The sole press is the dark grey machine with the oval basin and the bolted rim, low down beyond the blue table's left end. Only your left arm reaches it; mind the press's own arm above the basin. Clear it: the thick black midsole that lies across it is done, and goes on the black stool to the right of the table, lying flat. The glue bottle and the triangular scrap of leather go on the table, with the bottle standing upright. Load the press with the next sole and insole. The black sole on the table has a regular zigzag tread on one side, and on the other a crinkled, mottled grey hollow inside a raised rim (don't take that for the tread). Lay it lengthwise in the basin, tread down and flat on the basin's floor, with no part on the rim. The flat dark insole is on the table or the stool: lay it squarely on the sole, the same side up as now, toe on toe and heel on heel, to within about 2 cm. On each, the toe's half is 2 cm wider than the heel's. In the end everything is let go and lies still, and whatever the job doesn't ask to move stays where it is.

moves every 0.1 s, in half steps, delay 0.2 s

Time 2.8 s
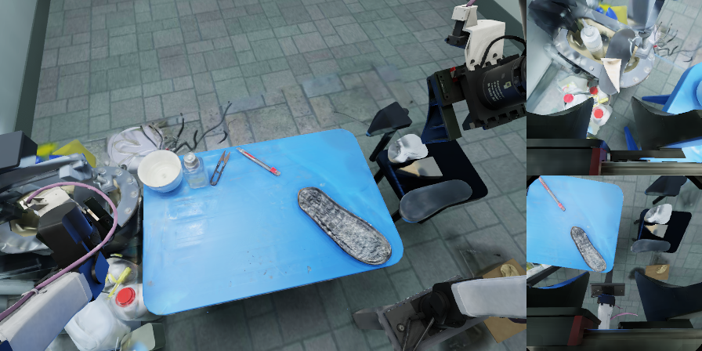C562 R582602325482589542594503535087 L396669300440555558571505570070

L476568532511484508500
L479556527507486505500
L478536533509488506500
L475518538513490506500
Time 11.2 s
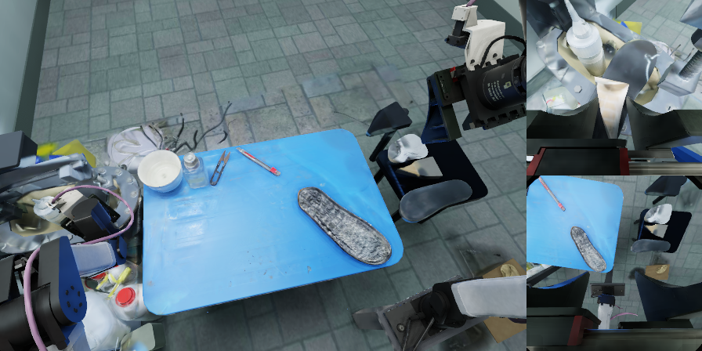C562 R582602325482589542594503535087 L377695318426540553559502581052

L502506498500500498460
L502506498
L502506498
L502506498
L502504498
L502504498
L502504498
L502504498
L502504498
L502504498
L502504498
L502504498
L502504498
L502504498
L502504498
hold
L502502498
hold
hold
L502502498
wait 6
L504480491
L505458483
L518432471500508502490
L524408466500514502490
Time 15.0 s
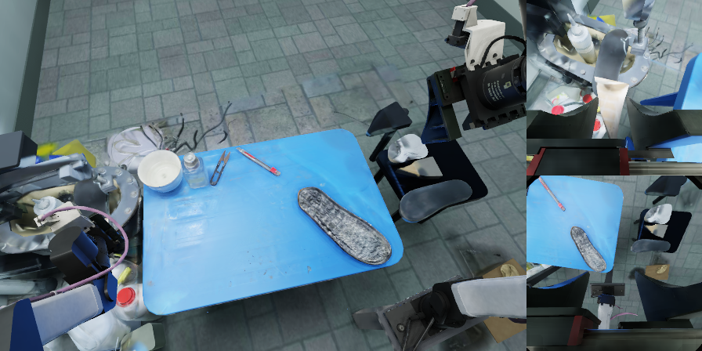C562 R582602325482589542594503535087 L397676301447545572580499559052

L581424488510538510490
L579424490512538510490
L579430488510538510490
L584436487510538510490
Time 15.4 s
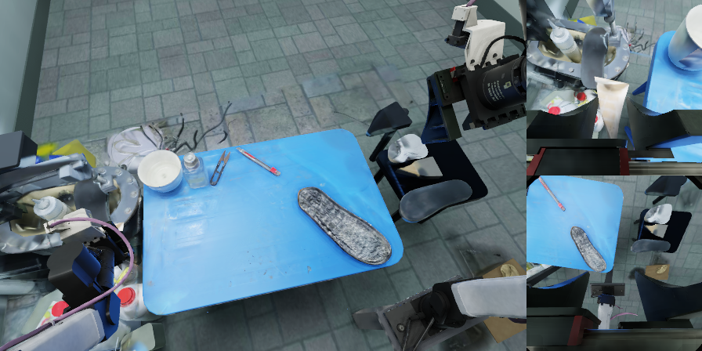C562 R582602325482589542594503535087 L411670296464545582591498542052

L584438485510538510490
L584444485510536510490
L584448483512536510490
L584452483513536508490
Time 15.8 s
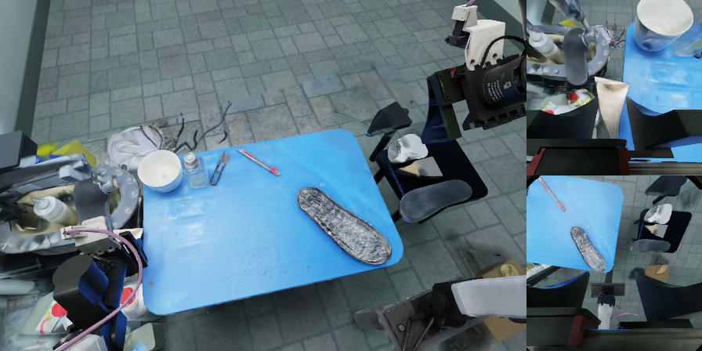C562 R582602325482589542594503535087 L425666291480546587597498524052

L583464480511536508490
L585470481511536508490
L583478478509536508490
L570492482509530508490
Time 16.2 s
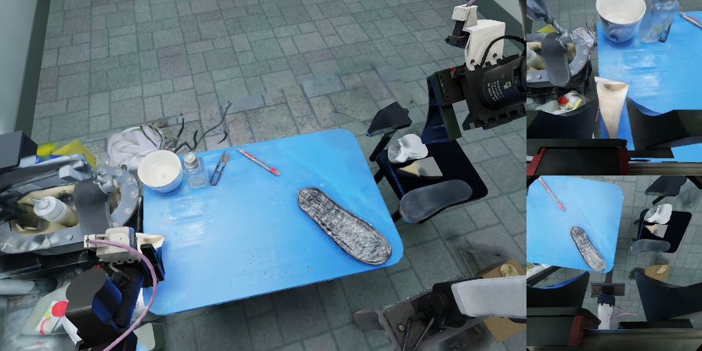C562 R582602325482589542594503535087 L437664288494545589600497508052

L555500490511524508490
L542504493511518506490
L525504496507512505490
L512506500507508505490
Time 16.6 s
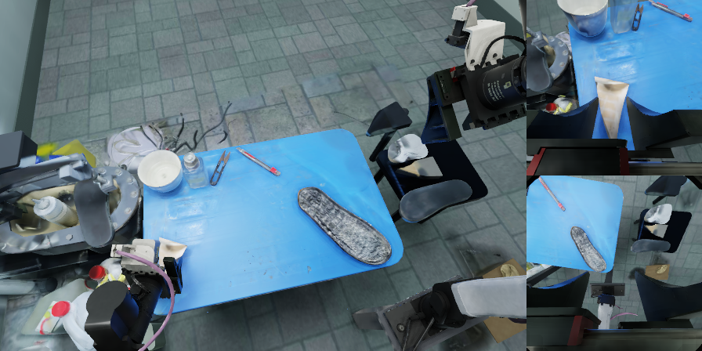C562 R582602325482589542594503535087 L450667284508543590600498492052

L503504507509506506490
L503508505507504507490
L502506502505504507490
L499496506507502507490
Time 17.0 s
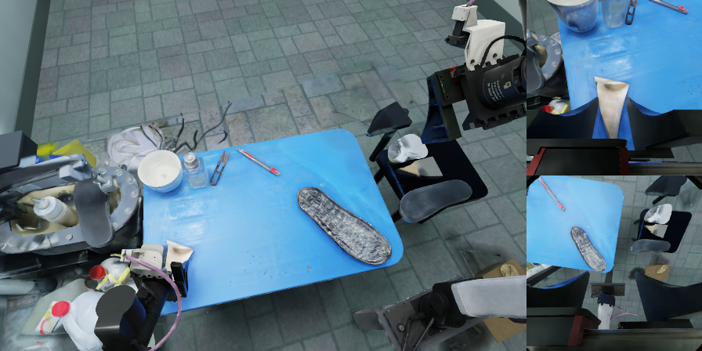C562 R582602325482589542594503535087 L451672283510544589599497490052

L499494508509502508490
L499498506507502505490
L500502502505502505490
L500504500503502505490
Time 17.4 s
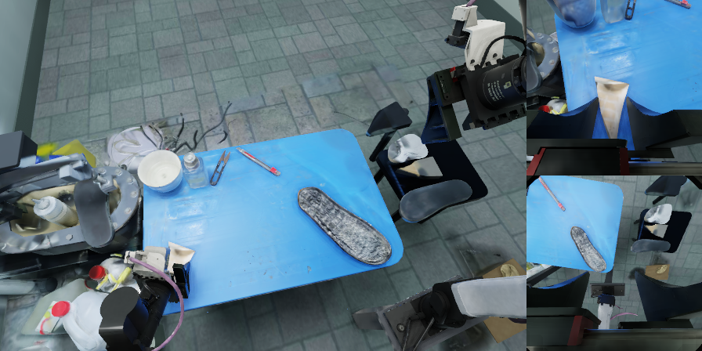C562 R582602325482589542594503535087 L451673283511543590599498489052

L500502500503502505490
hold
L501502496499502506531
L501502494499502504531
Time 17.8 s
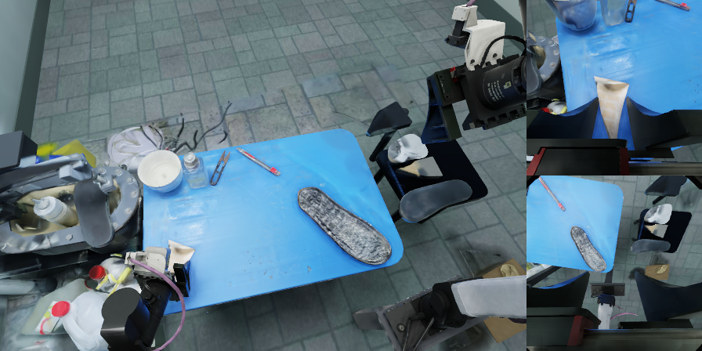C562 R582602325482589542594503535087 L451673284511540591599498489052

L499502496499502504526
L495502495
L493502495499498506500
L495502495
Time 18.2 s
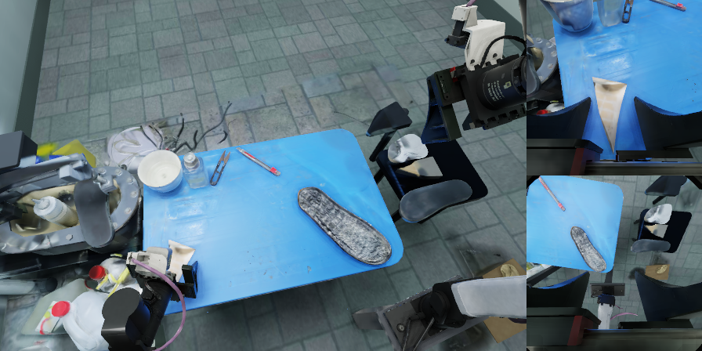C562 R582602325482589542594503535087 L452673284512540591599498487082

L493502495
L493502495499498506500
L493502495499498506500
L493502495499498506500
L493502495
L492502497
L492502497
L494500497
L494500497
L496500497
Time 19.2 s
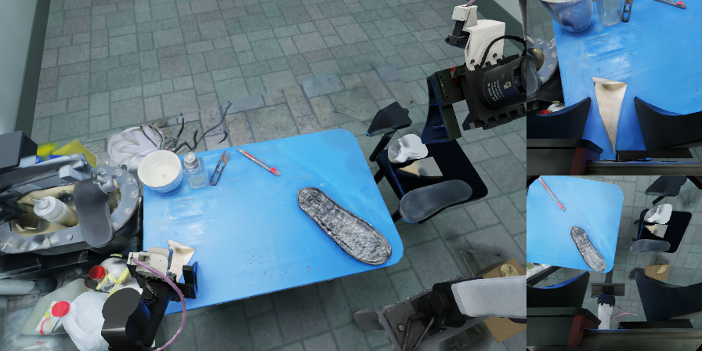C562 R582602325482589542594503535087 L452673284512540591599500487082

L496500497
L494500497
L494500497
L494500497
L496500497
L496500497
L496500497
L494472497
L494446497
L467422514504490501505
L438406542512484500505
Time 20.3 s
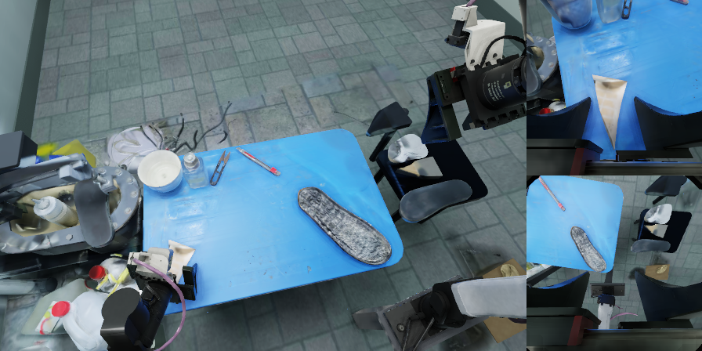C562 R582602325482589542594503535087 L452673282512544589599500487082

L417400564520480502500
L414406570522482504500
L420420561518484503500
L421436557516486503500
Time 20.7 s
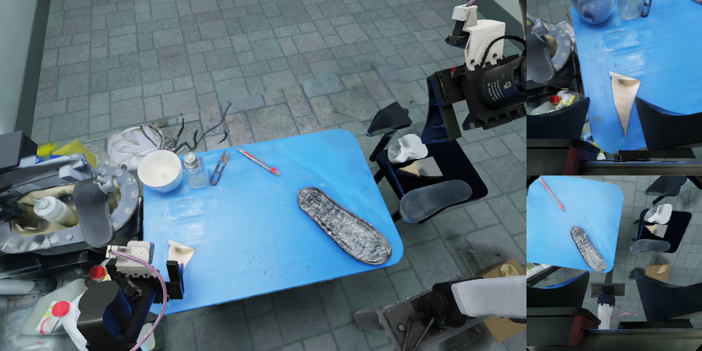C562 R582602325482589542594503535087 L441667283501549587600498500086

L417452556513486504500
L415462552511488504500
L415468552511488504500
L413470555511486504500
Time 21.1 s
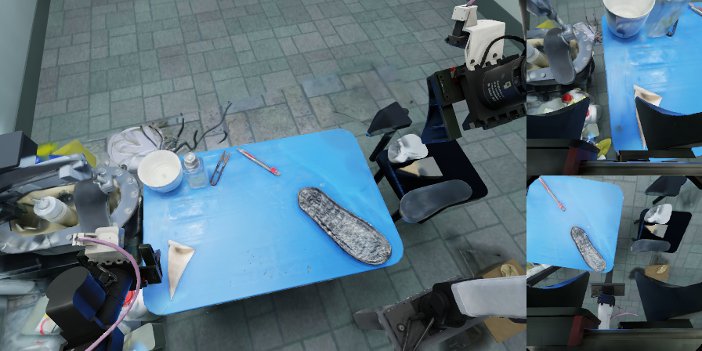C562 R582602325482589542594503535087 L429665287492549587599498510086

L415474556511486506500
L413480555513486506500
L409486553513484508500
L408492550511482508500
